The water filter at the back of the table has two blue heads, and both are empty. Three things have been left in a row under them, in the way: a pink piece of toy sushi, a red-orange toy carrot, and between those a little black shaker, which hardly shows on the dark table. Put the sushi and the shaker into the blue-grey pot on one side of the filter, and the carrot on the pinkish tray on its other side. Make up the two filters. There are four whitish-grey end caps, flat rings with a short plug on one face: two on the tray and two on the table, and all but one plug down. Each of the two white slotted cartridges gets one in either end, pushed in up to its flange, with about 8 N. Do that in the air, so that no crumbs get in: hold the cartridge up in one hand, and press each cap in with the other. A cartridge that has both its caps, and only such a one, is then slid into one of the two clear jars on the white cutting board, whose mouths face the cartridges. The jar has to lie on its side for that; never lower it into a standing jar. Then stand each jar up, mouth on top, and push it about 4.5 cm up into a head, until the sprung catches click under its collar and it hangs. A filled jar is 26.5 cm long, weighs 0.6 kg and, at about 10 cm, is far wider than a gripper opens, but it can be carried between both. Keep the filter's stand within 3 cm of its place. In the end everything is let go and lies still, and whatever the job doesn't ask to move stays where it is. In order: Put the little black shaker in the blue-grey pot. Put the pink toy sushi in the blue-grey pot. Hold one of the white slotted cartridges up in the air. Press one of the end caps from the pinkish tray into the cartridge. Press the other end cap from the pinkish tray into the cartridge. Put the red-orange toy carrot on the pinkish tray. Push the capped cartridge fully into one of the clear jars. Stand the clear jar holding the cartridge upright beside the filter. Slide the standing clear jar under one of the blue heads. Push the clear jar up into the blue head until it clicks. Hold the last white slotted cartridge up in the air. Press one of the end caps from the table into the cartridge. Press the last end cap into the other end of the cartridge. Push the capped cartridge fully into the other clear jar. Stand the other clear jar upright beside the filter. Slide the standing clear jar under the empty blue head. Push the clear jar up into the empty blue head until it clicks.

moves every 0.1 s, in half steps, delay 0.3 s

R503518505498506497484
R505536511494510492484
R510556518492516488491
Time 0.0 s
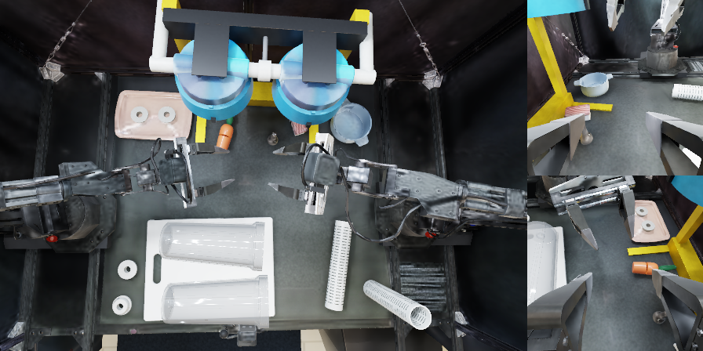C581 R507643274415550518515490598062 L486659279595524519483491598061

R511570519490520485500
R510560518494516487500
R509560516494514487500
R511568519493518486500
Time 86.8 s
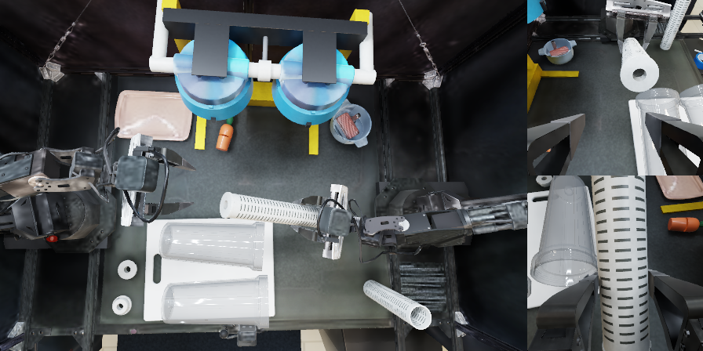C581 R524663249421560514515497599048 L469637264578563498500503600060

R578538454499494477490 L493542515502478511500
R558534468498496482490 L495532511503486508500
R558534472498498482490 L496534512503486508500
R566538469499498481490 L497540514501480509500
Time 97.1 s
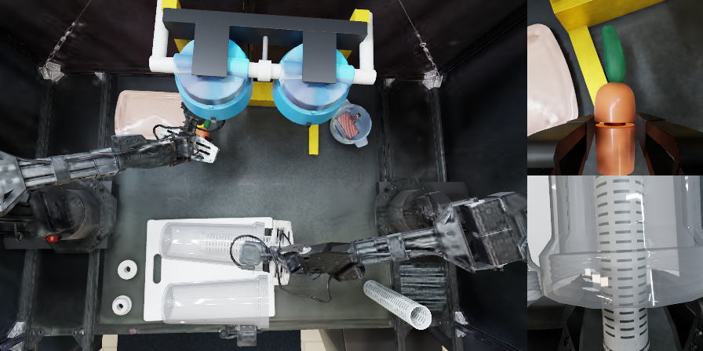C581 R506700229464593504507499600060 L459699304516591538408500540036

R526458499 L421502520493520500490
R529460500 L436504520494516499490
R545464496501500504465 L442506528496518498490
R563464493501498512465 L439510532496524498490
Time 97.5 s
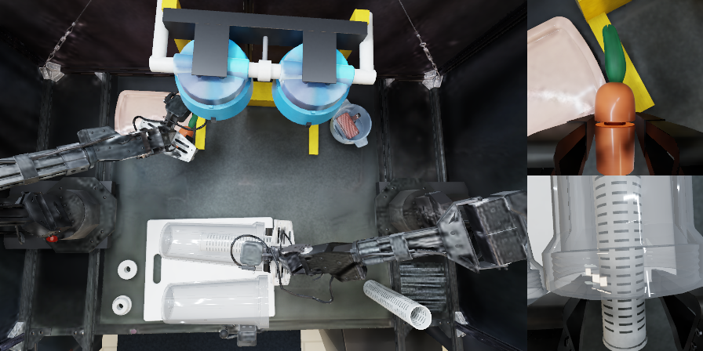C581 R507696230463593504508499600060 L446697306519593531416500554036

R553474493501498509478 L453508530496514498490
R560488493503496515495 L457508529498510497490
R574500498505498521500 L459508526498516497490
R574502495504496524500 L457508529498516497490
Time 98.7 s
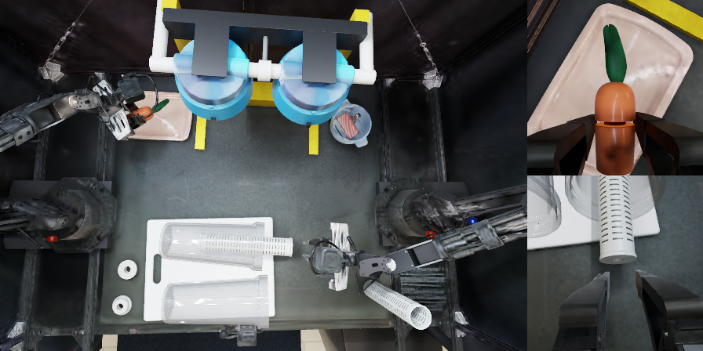C581 R533689228431572505504497600026 L416698322535592519454499589036

R492558503527478522500 L484548519
R470540506521484524500 L495544511496496498490
R453526506517490525500 L496540501494494499490
R442518511513494525500 L494528499494494499490
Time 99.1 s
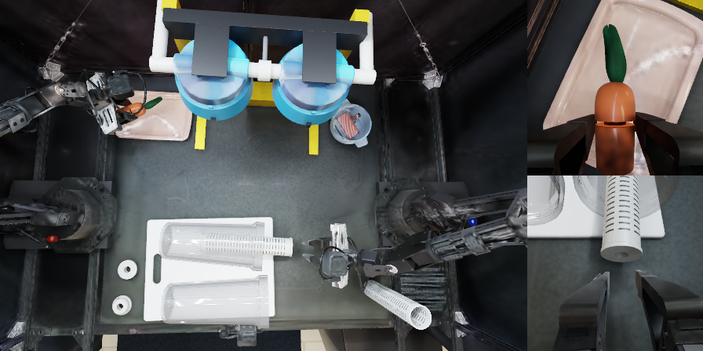C581 R532697227422562505497487599026 L413702326538591518463497593036

R431512513509498528500 L494520499494494499490
R430508511506500527500 L494516499494494499490
R434508509505500525500 L494514499494494499490
R441508509505500521500 L494514499496496501518
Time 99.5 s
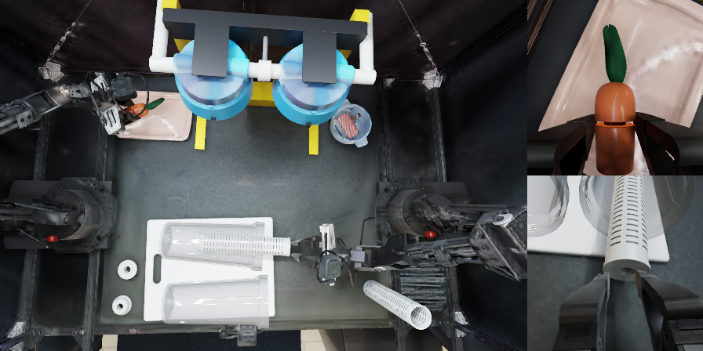C581 R522699228413548505495480598026 L413705326538591517463498593036

R448508509504500517500 L494512499496496501518
R452508508502500513500 L496508501497496499513
R456508511502500511500 L497506499
R468508510501502509500 L497498499
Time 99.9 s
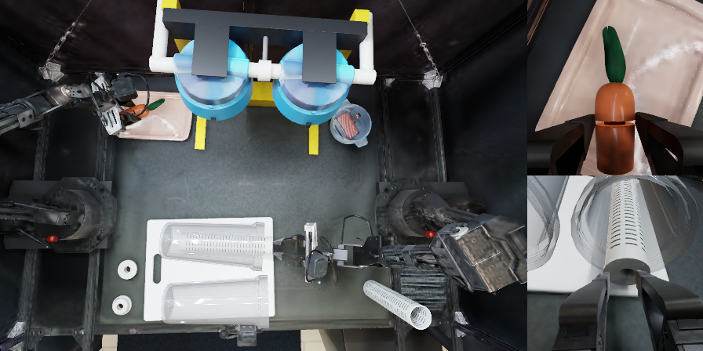C581 R510699228407535505497478598026 L413707326538591516462499593052

R480508509 L499492498
R490508507 L495468489
R497508507 L492444481
R516502506501500502500 L491434477
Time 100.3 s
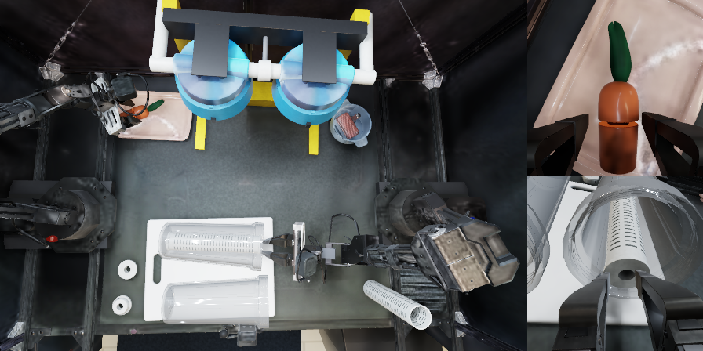C581 R504699228405530505498478597026 L412707326538591516461500592053

R535496505501500504500 L489436476
R547488504509498506500 L492454481
R552482498516496506500 L495470489
R538480498529492507520 L497486495
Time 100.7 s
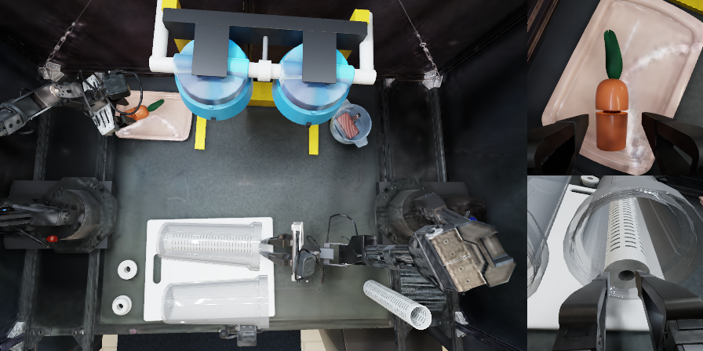C581 R505698229404529506499478597026 L411697322538591516460500592053

R523482501538490506520 L499492498
R512482507542490505512
R509484506541490503500
R508482504541490503500
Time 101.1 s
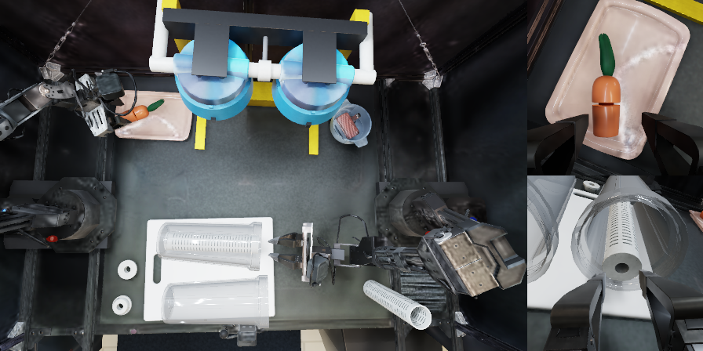C581 R510694228403523506496463593044 L410694321538591516461500592053

R509484506543492502500
R507482507544492504500
R509484506542492505500
R508482504542492505500
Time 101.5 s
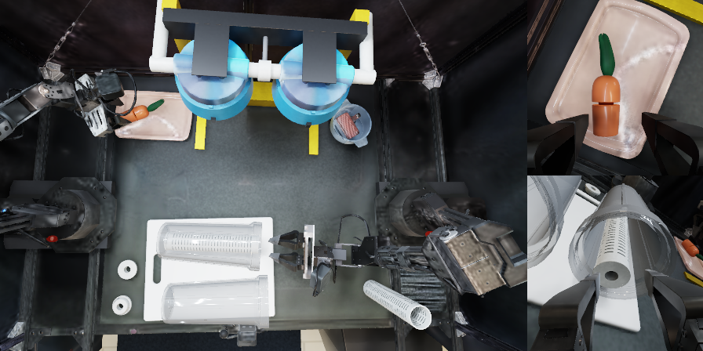C581 R509690229402520506492440579046 L410694321538591516461500592053

R508482504542492505500
R508482504541492503500
R506482505541494503500
R506484508544494504500
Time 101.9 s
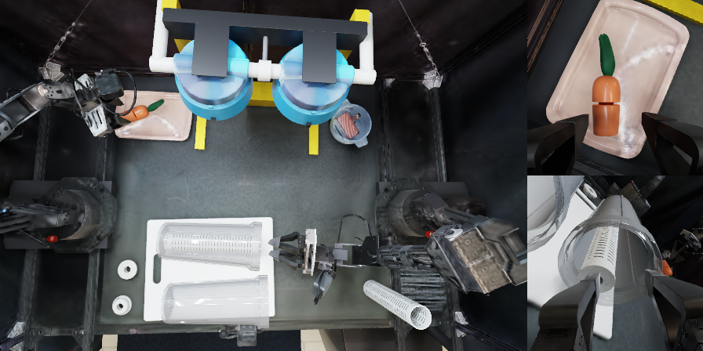C581 R509687229401515506491420560046 L410693321538591516461500592053

R506484505544494504500
R507484507542496505500
R506484508541496503500
R506484508541496503500
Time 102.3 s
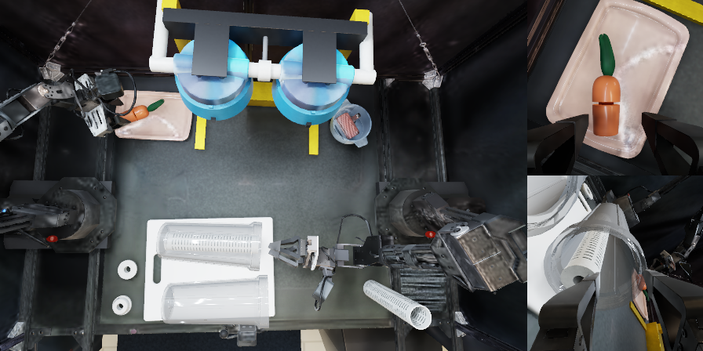C581 R509683229401511505491407536046 L410694321538591516461500592053

R506484508544498504500
R491492511531500503500
R479498512518500502500
R478502510510502500500
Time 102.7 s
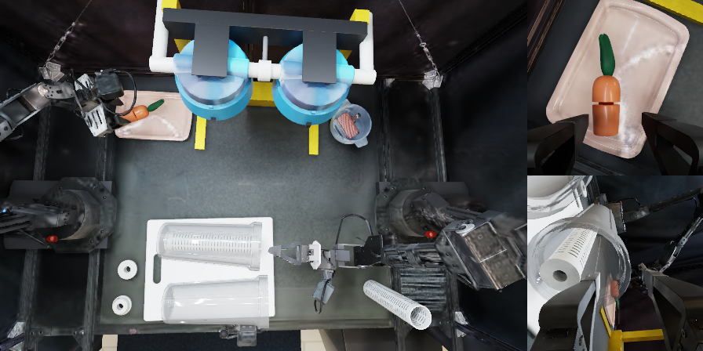C581 R508679229400507504493401509046 L410694321538591516461500592053

R480508509
R482512505
R483514507
R483514507
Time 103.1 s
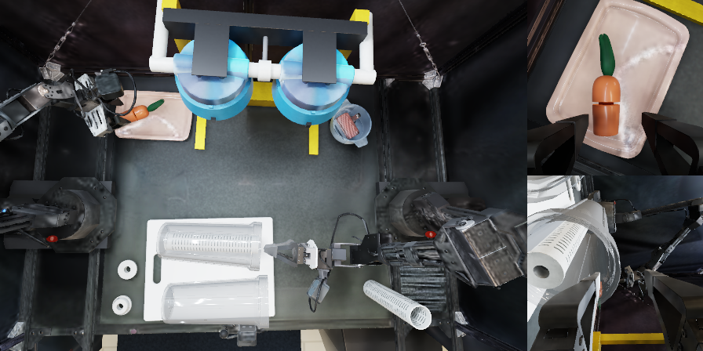C581 R505677230400505505495400501046 L410694321538591516461500592053

R490514507
R490514507
R489514505
R489514505
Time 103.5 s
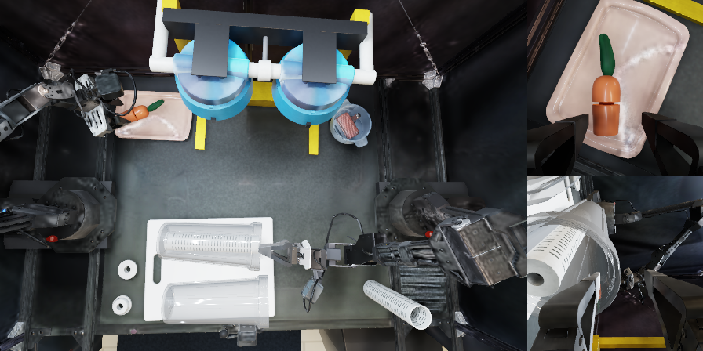C581 R502677230400505505495400501046 L410694321538591516461500592053

R495514506
R499514506
R502514506
R502514506
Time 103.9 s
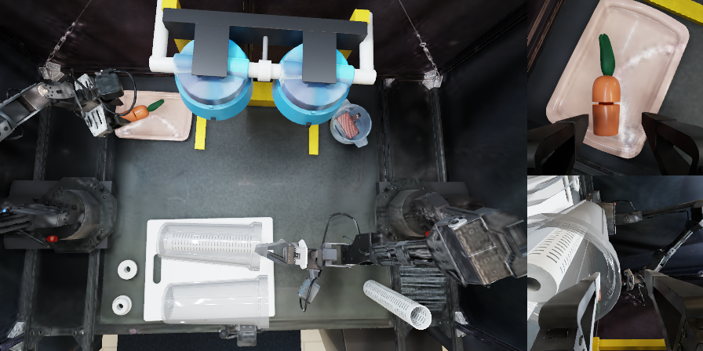C581 R500677230400505505495400501046 L410694321538591516461500592053

R502514506
R502512506
R502508503
R502504503
hold
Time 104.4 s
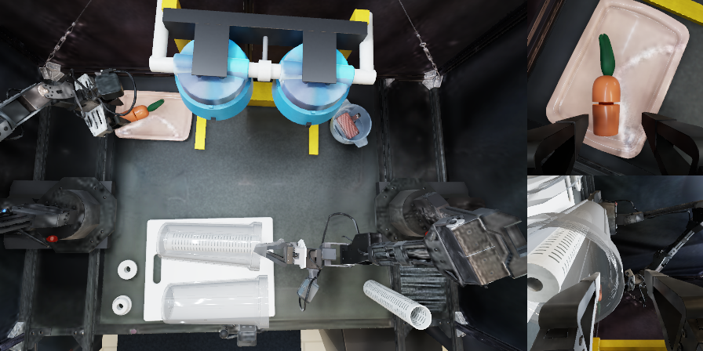C581 R500678230400506505494400501046 L410694321538591516461500592053

R501502502
hold
hold
hold
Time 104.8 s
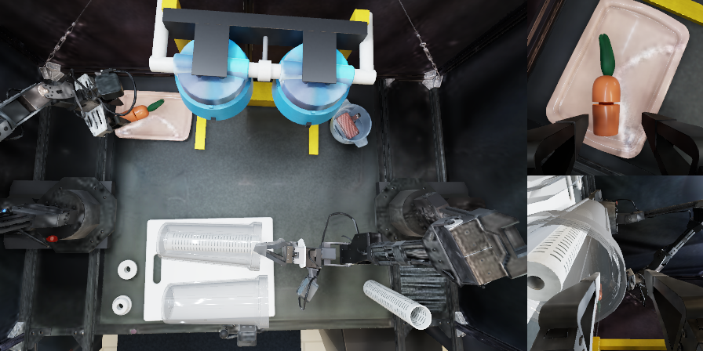C581 R500679230400506506494400500046 L410694321538591516461500592053

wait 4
R497504499 L515484490507500500508
R494506499 L528466481513502498508
R493502500500500500460 L543450471521506498505
R493498500498500501460 L548444464523506499500
R492496498498500501468 L549444462523506499500
R492498498498500501488 L532464473516506499500
R494506499499500498494 L532466476517506500500
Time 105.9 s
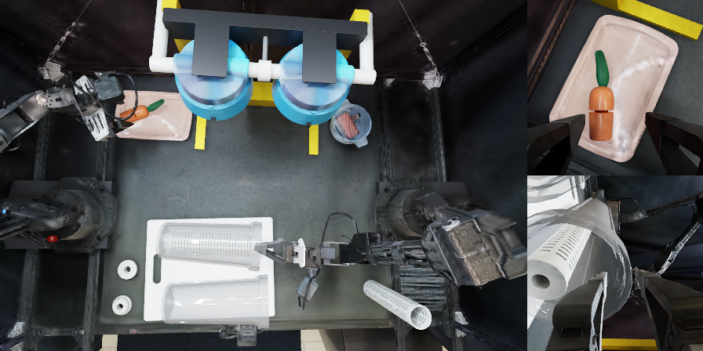C581 R499680231400506506494400500013 L416685317540588526460491591060

R494504499499500498494 L535458473520504501500
R493504497499500498494 L548450467524510500500
R493504497 L551450468528516502500
R494504499 L547454470531518503500
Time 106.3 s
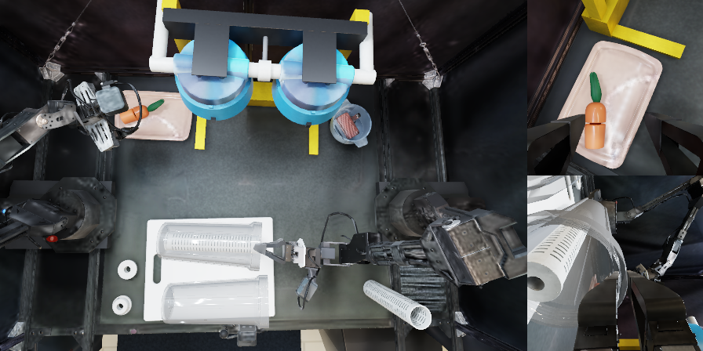C581 R499679231400505506495400501007 L422677312541584535461481590060

R487492499500500493494 L541466479532524505500
R480478499500500486494 L534480486532530505500
R467454501499500477494 L527492496529528507500
R456432503497500471494 L522498500526528506500
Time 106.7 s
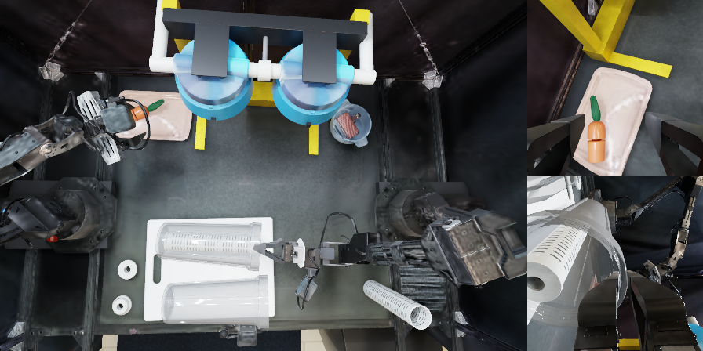C581 R499679230400507506494400501007 L431668306545577545470465589060

R458432509496502476494 L518500498521524505500
R455430509495502475494 L516502499521522505500
R448426509495502472494 L521504498523524506500
R455436509493502478494 L518502498519520504500
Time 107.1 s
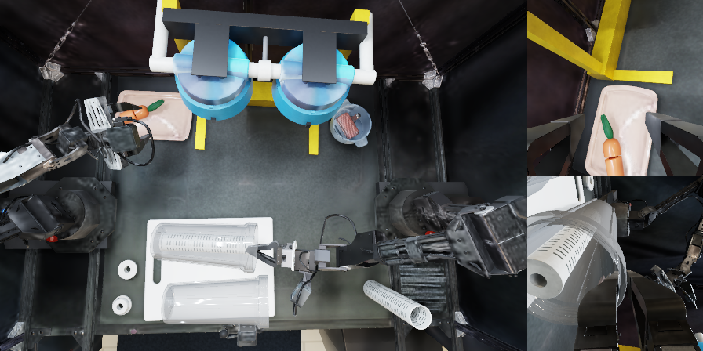C581 R493673230403524505476403500007 L434666306551570550485450585060

R461446510491504484494 L518502498522522504500
R461452507493502486494 L521502498526526506500
R457450508491504484494 L527502496532528507500
R455450509490504482494 L527500496533528506500
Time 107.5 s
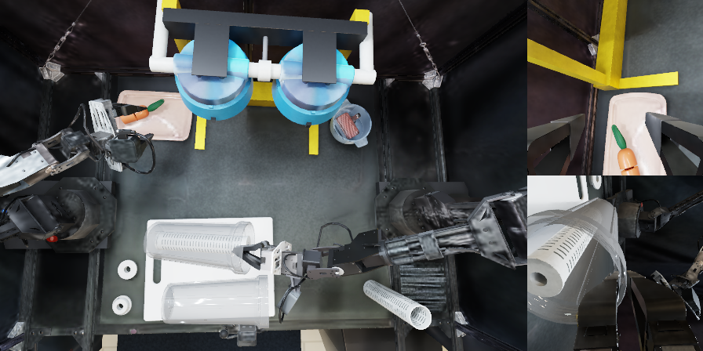C581 R487665231408539506461408499007 L437665306555565553497439579060

R455452509490506482494 L528502495534530508500
R454456510489506481494 L527504496533528509500
R442452511489506476494 L527504496533526509500
R431448513488508472494 L525504495534526508500
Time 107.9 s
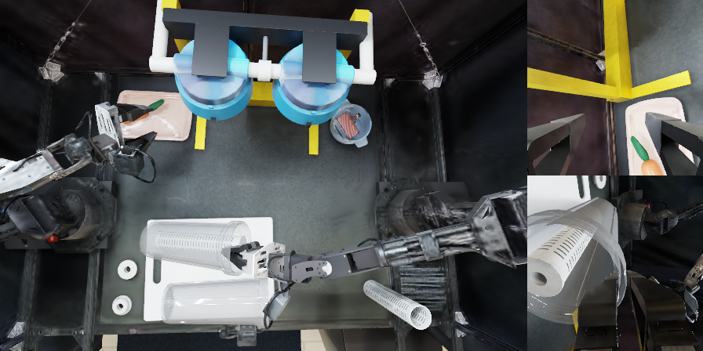C581 R481659231414550506450414498007 L441664306562555556511423563060

R447460512488508479494 L520508494523518506500
R455462509490506478494 L518508495523516506500
R452454508493504476494 L522506497527516508500
R467436505494504473494 L525504497533516506500
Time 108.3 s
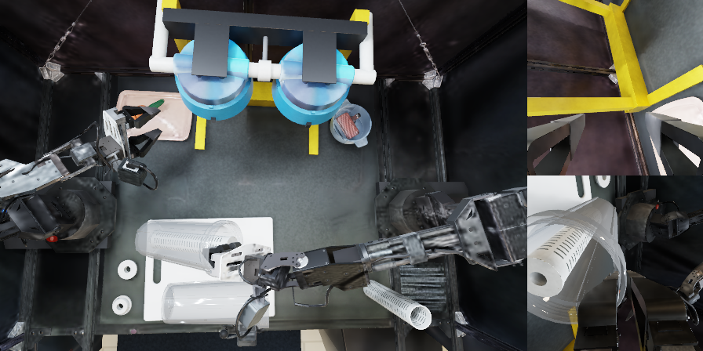C581 R471652232423563506436423501007 L444663305569546556523413544060

R487420502494506473494 L525504495532516505500
R516412501494506477493 L525504495531514503500
R531404503496504483493 L524504496534516503500
R552416513498502494494 L525504495535516505500
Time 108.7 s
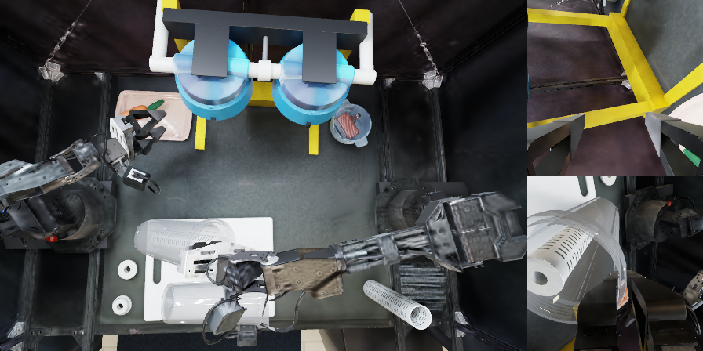C581 R466647233437577507423436506008 L448662305573537557531407521060

R563428525499502503494 L524504496534516508500
R553432524498500511494 L518506495523512506500
R559432530497500514494 L515506494522510504500
R566438532497500514494 L517504493525510505500
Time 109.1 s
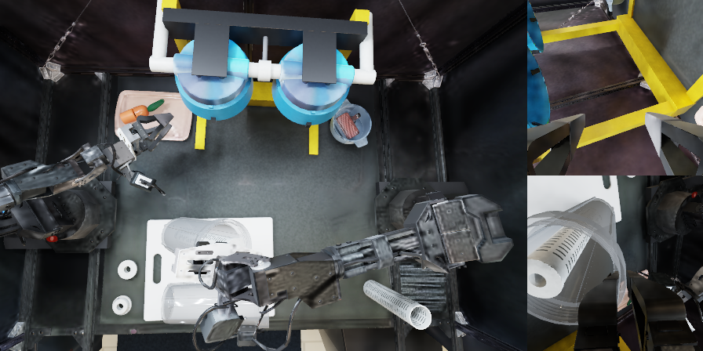C581 R474643235449586508415449510007 L452661305577527558535406497060

R565442531499500516494 L517504493525510505500
R568444531499500516494 L517506493525510505500
R570448532500500514494 L519506492528510505500
R566450532499502513494 L517506493525508505500
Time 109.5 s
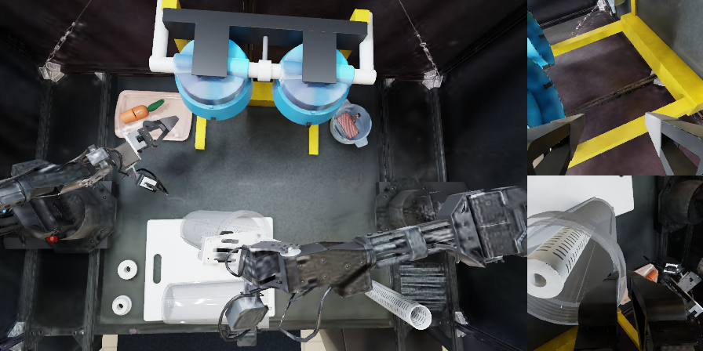C581 R485641240450586508414450512007 L454661305579520558537409481060

R566454532499502513494 L518504490525508505500
R568458536499502513494 L519504492528508505500
R562458530499500513494 L517504493525508505500
R565460531499500513494 L517502493527508504500
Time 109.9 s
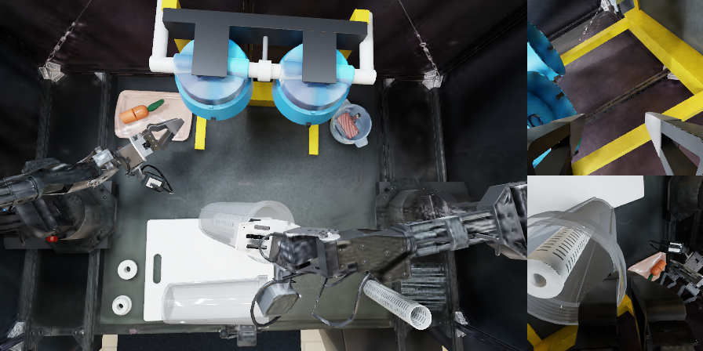C581 R497640245450586509415449514007 L457661305581512557538415464060

R568464531499500513494 L519500492529508504500
R564464529501500512494 L517500493527506504500
R562468530501500512494 L523500494527508504500
R568470531500500510494 L529500497528510505500
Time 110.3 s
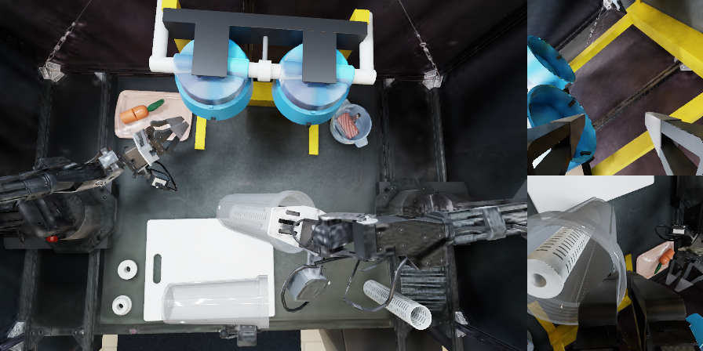C581 R510639250450586510415449516007 L459661305583505556539424448060

R561472529500500510494 L529500497525508505500
R562474530501500509494 L533500502523510506500
R566478532500500507494 L538502503523514509500
R561480529500502507494 L535502505523512509500
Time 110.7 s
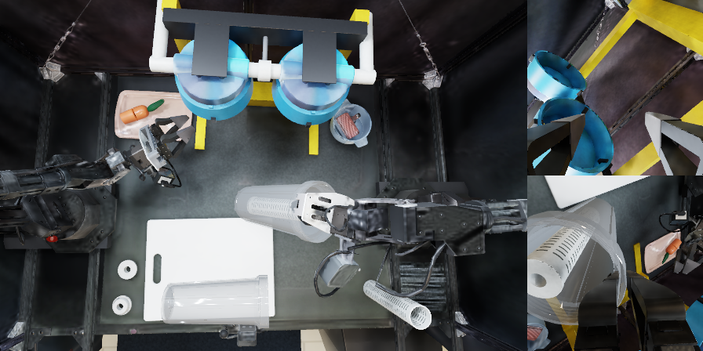C581 R522638256450586511416448517007 L463661304585499553540436435060

R562482530500502507494 L540506509524514510500
R566484530502500506494 L548506510525516512500
R556486525500500507494 L541504511521514510500
R550494524500502507494 L547508512522516511500
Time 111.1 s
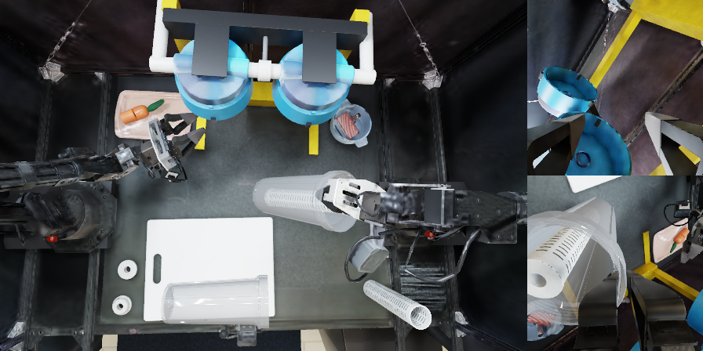C581 R533638261450586511416449518007 L470662305589497546538448423060

R549502522500500507494 L557510512529520514500
R539514514501500504494 L563510515533522516500
R528522510 L565510516533524513500
R504522502500498500494 L565510516535524512500
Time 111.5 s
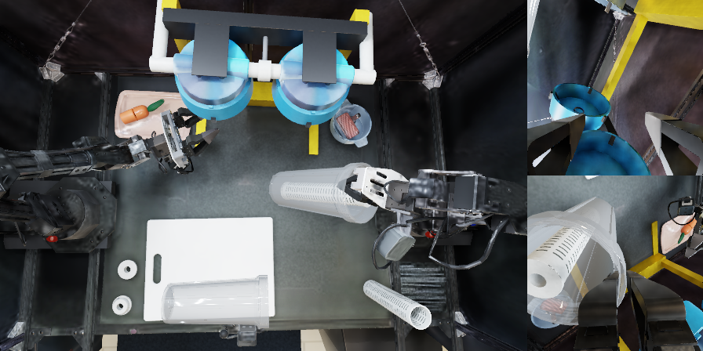C581 R545639266450586512417448520007 L478663306593498536533464413060

R487518502500498500494 L563510517537524511500
R463508506498498494494 L555508513533520509500
R446500510497498488494 L548504513529518507500
R430502514495498479494 L532502507519512504500
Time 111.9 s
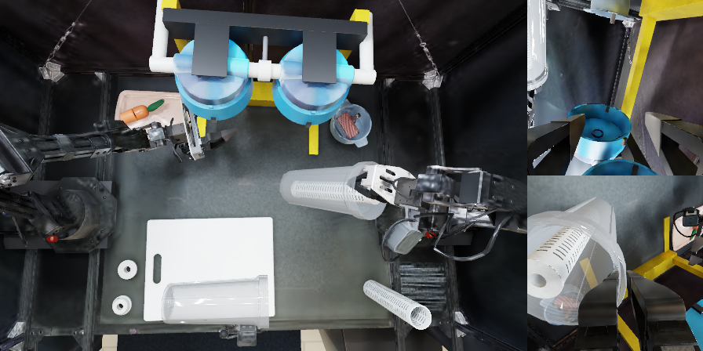C581 R549645267452587512415451521007 L490665309598499522522486403060

R421504515495498475494 L517498508511506502500
R419508517495498475494 L506498505
R420512518495498475494 L503496505
R422518517495498475494 L501496504
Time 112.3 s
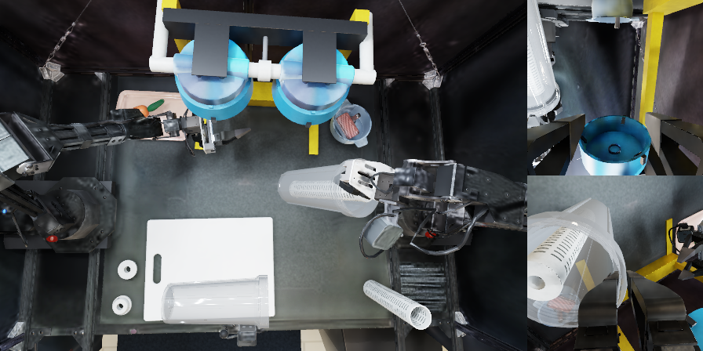C581 R539644269460591510411459522007 L496667310599501514514499401060

R426520517495498475494 L501494504
R447518512495498482494 L499494503
R458520509496498483493 L499494503
R462520509495496486493 L499494503
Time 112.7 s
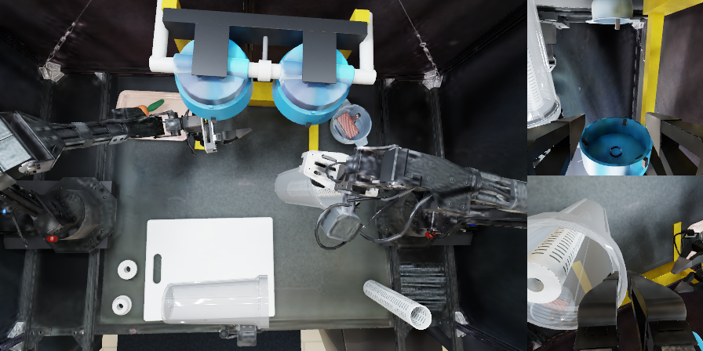C581 R526645272474596507406473523007 L496667310599501514514499401060

R462520509497496488493 L499494503
R468520507497498488493 L500496500
R476518504498498489493
R481518504499498491493
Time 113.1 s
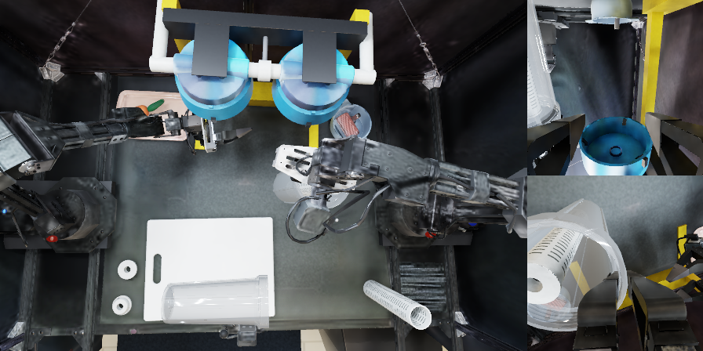C581 R519646273482598505405481524008 L497667310599501514514500401060

R483518504497496492493
R482518502497496492493
R483518504497498492493
R485516503497498492493
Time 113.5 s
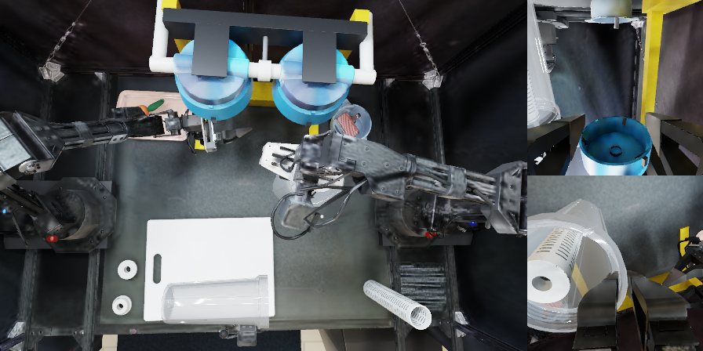C581 R516647274486599504404485524008 L496666310599501514514500401060

R490514500498498494493
R494512499
R499512498
R499510498
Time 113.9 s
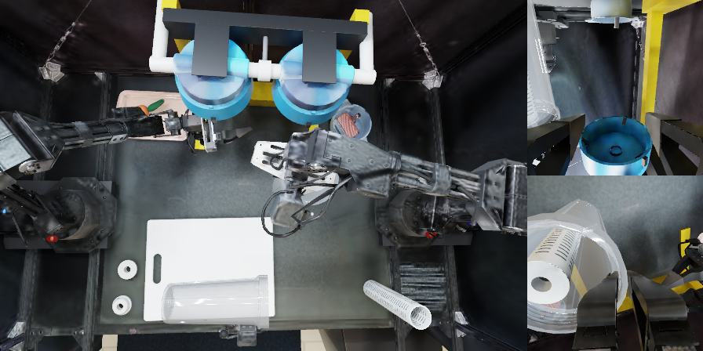C581 R513648275488599503404488524008 L496666310599501514514500401060

R499510498
R499512498
R499512498
R499512498
R499510498
R499510498
R499510498
R499512498
R499510498
R499510498
R499512498498496497525
R499510498499496498525
R499506498499496498518
hold
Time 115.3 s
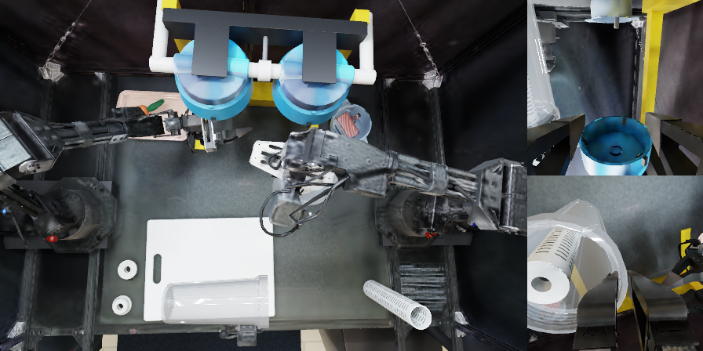C581 R513649275490599503404489524014 L496666310599501514514500401060

R497494499
R498494501
R498494501
R498496501
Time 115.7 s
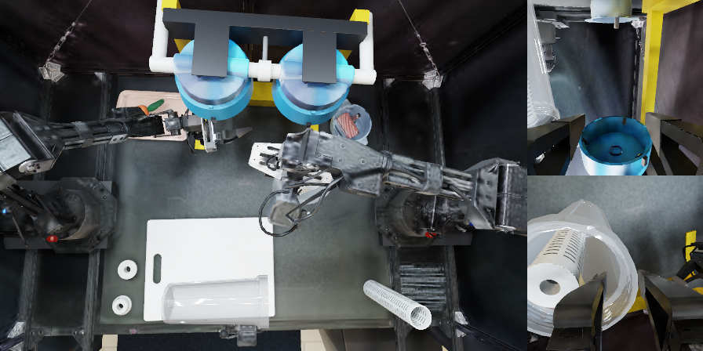C581 R513650274491600502403491523032 L496666310599501514514500401060

R498496501
R498492501
R500488500
R500460500
R502436499
R515436480501506509500
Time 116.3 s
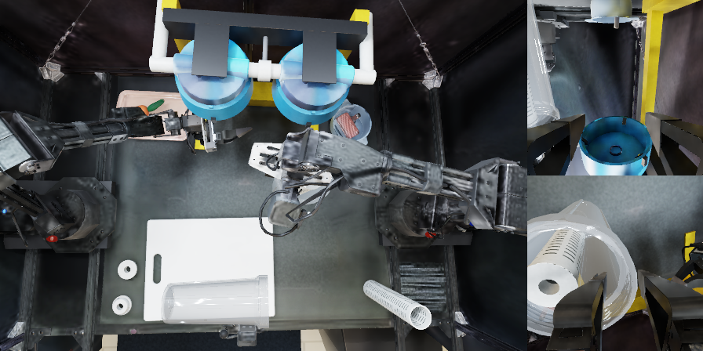C581 R513650275491600502403491523032 L496666310599501514514500401060

R527448462501510516500
R540466441500512524500
R547484427499510527500
R546498425496508527500
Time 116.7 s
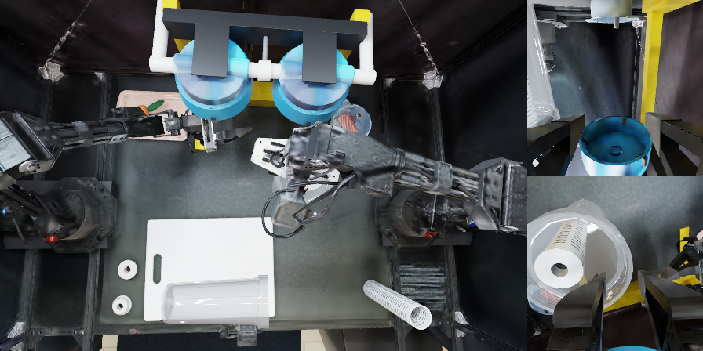C581 R515640273487599503405486527032 L496666310599501514514500401060

R547504427495508528500
R548510428492508527500
R544510433491506526500
R541518436488508528500
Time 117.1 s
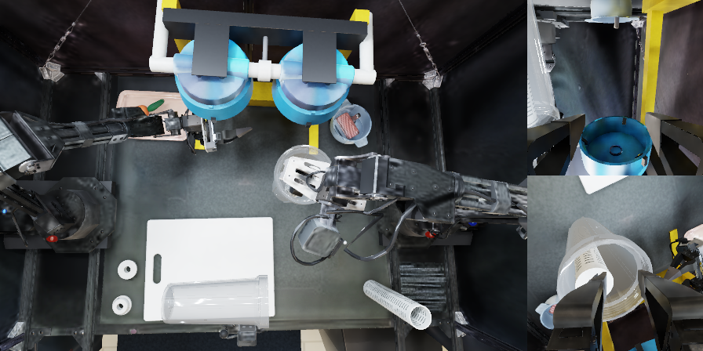C581 R523638261470595503410471533032 L496666310599501514514500401060

R540526434483510531500
R531536442479512534500
R520544452479512534500
R508552470478516532500
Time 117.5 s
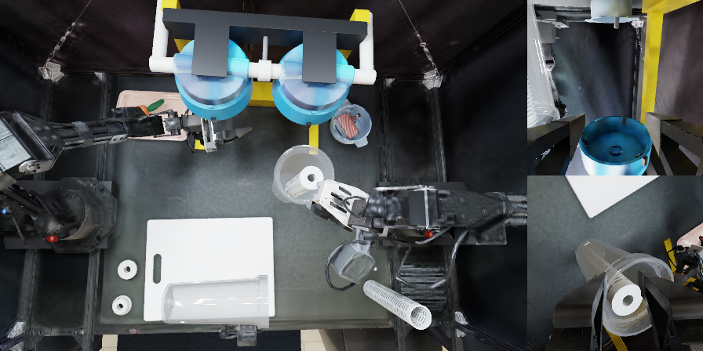C581 R531640251453588499420458542032 L496666310599501514514500401060

R500558478478518532500
R495562486477518530500
R494562485475516531500
R495562486474514530500
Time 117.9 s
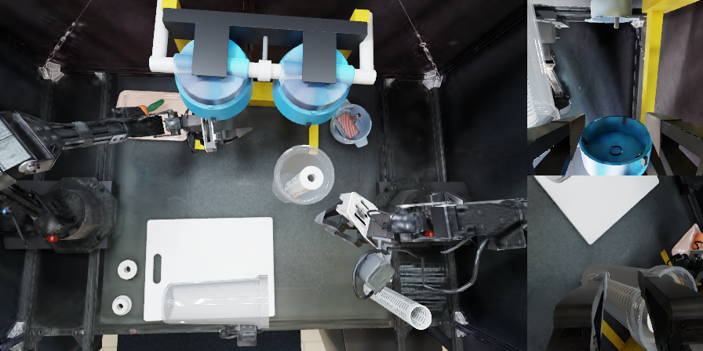C581 R533647245434575495435448556032 L496666310599501514514500401060

R495562486474514530500
R495562486472512529500
R496562483472510529500
R497560485469510529500
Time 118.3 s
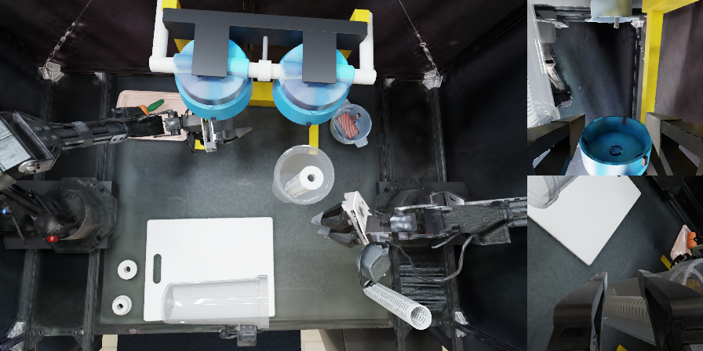C581 R532656244420560492453446570032 L496666310599501514514500401060

R497562485469510529500
R498564487468508527500
R501564487468506527500
R500558490470506523500
